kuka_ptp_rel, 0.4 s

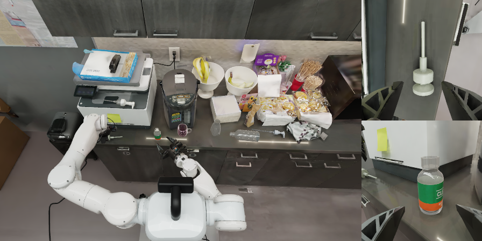R joints -84 -75 51 -104 15 18 -1, 471 107 40, 74 65 -17, 65 -76 -1, 66. L joints -2 -20 7 -81 1 19 -70, 491 454 74, 25 11 -96, -96 -12 -26, 49. Camera -174 -25 1209, 57 2 -82, 2 -100 -1

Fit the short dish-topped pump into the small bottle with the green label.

R: PTP_REL {A1 7.94, A2 -7.21, A3 -1.34, A4 12.35, A5 -0.63, A6 -1.69, A7 0.69}
R: GRIP(66.3)
L: PTP_REL {A1 3.70, A2 -2.86, A3 1.16, A4 4.82, A5 -1.55, A6 -1.74, A7 4.89}
L: GRIP(48.5)
